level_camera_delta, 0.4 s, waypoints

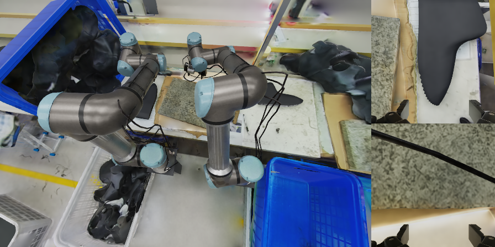R -2 920 686, 0 100 0, -94 0 34, 88. L -310 844 624, 0 100 0, -97 0 23, 88. Camera 981, -7 94 35, 100 8 0

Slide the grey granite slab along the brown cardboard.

R501525499 L500501499500500500500
